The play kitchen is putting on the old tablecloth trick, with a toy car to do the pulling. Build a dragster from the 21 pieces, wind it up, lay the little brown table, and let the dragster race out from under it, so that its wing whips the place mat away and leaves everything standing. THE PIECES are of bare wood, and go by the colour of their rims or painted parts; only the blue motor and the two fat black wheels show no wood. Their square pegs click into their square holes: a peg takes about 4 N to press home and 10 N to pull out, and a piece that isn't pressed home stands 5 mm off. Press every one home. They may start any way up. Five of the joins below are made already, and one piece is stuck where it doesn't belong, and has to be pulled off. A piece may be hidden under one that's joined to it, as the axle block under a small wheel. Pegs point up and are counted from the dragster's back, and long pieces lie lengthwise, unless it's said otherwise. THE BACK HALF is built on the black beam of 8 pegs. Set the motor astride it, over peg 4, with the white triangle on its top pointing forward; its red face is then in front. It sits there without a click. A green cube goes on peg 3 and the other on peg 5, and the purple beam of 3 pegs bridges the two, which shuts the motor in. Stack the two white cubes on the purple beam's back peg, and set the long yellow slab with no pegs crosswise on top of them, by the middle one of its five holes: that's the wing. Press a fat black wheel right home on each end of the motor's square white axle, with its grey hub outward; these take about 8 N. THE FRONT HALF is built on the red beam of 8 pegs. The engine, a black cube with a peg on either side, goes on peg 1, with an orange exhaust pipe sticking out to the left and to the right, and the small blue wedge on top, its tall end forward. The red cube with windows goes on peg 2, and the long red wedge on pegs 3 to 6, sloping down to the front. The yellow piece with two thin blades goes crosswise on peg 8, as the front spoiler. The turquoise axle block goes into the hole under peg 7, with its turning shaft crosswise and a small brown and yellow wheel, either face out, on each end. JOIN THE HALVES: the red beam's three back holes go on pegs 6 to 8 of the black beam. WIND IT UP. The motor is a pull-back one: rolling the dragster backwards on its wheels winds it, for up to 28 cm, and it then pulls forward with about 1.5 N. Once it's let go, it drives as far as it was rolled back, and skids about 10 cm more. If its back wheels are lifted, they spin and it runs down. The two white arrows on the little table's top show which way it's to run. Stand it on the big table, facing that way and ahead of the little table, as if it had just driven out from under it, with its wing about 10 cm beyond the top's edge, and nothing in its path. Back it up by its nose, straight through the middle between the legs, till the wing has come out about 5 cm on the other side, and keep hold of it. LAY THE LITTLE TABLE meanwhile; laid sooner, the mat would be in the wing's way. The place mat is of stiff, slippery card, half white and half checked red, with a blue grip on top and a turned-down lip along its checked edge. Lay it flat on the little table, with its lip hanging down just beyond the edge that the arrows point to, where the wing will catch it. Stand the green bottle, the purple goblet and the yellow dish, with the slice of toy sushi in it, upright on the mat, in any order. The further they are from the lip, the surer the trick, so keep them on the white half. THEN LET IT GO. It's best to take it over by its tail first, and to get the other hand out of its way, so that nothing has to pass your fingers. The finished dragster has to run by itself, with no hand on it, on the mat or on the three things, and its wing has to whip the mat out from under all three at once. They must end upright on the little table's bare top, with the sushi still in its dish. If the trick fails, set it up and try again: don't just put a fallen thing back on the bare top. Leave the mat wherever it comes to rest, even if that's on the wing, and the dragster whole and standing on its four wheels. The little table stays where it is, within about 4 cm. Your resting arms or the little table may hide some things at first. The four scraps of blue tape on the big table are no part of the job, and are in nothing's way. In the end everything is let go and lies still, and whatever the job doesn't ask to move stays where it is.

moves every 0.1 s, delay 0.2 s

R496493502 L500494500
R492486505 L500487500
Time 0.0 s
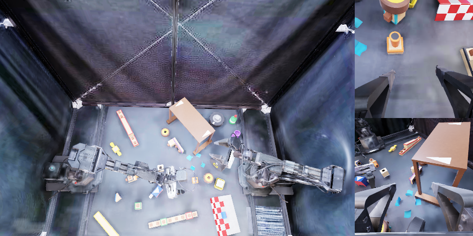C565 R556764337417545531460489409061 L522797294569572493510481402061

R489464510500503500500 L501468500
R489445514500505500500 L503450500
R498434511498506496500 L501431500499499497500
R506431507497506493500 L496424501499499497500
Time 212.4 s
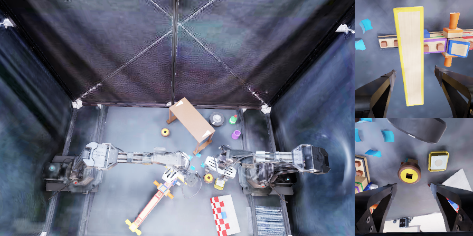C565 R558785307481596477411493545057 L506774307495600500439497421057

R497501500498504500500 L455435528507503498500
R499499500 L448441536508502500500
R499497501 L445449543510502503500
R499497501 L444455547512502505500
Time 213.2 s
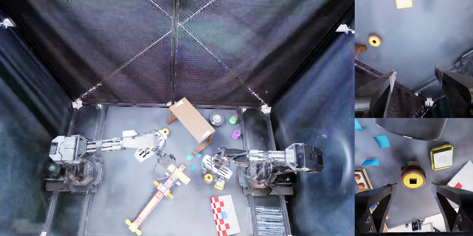C565 R556789307482595475417499556057 L476744330489597521432508427057

R499497500 L492542561513510513500
L503552556511512513500
L518562543507511511500
L528565533504510509500
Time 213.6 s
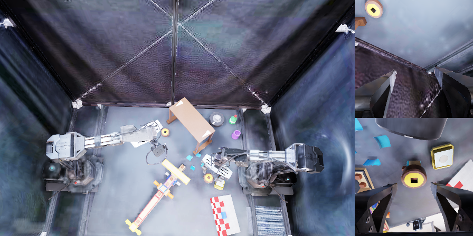C565 R555788308481595475418499557057 L469753351479590539423509437057

L537566523501508507500
L541566518500506505500
L544563515499504502500
L544561515499503501500
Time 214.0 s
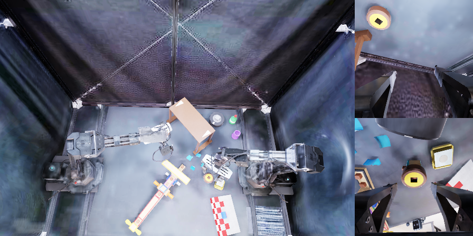C565 R555788307481595475418499557057 L479776361475586545415502447057

L534549514
L524537513
L513519509
L506507508
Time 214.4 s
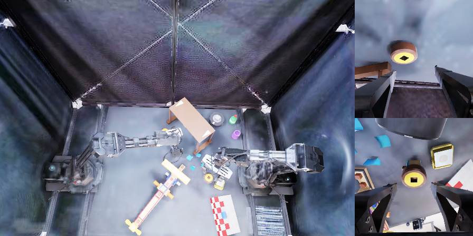C565 R555788307481595475418499557057 L492797365474586544413499451057

L504499506
L503497505
L502496505
L502496505
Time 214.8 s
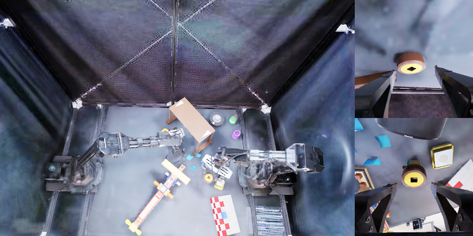C565 R555788308481595475418499557057 L494801366474586544413499451057

L501497503
L501498502
hold
hold
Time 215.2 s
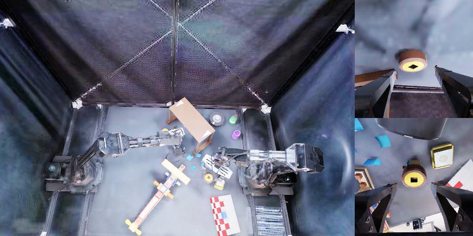C565 R555788308481595475418499557057 L494800367475586544413500451057

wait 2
R500504498 L499503502
R499507497 L498505503
R499516496 L496512507
R500524495500499499500 L493519511500501500500
R501525493 L491520510
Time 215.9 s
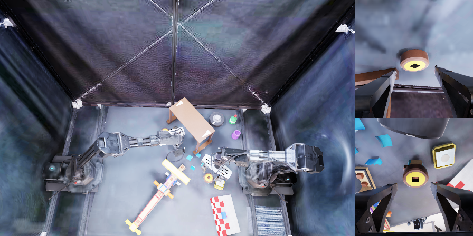C565 R554789308480595476418497558057 L495801368476586545413501451057

R502523493 L492517508
R503517495 L494511504
R506517499502498497500 L495508501
R509516502502498496500 L495506499
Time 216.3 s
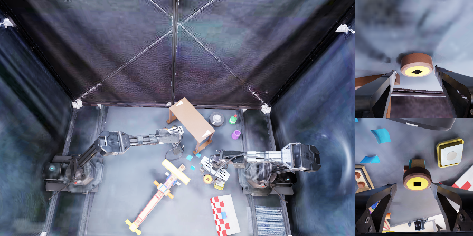C565 R552792305477594474418496558058 L493805371477586545413502451057

R509516504502499496500 L496505499
R510516505502499495500 L496504499
R510516505502499495500 L497503499
R510516505502499495479 L498502499500500501481
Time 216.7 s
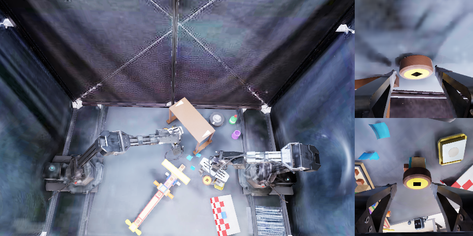C565 R551792304477594474418496557058 L493806371477586545413502451057

R510516505502499495479 L499501499500500501481
R511516507503499495487 L499501500500500500488
R511516508503499495493 L500501499500500500488
R510515507503499496494 L500501499500500500488
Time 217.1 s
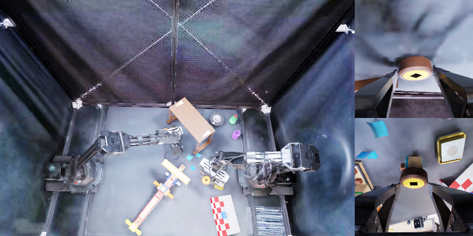C565 R551792303477594473418496557045 L492807371476586545413501451051

R510515507503499496494
R510515508503499495504
R510516508503499495500
R510515508503499496500
R510515508503499496500
R510516508503499495500
R510516508503499495500
R511516508503499495500
R510515508503499496500
R511513508503499496514
R512512509503499495500
R513509509502499495496
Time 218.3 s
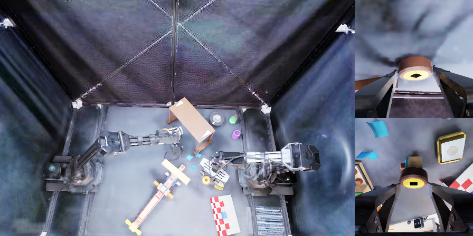C565 R551792303477594473418496557047 L492807371476586546413501451051

R511506508502500496487
R510504508502500497492
R509503507
R508503506
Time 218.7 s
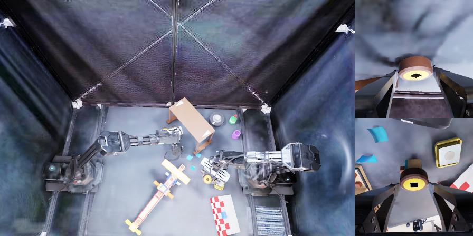C565 R553792305479594474418497557049 L492807371476586546413501452051

R507502503
R506502501500499499507
R505503500
R504503500
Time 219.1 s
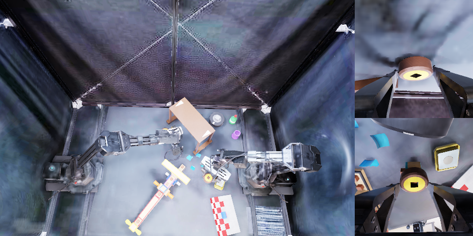C565 R554792307480595476418497557047 L492807371476586546413501452051

R504503500
R504503500
R504503499
R504503499
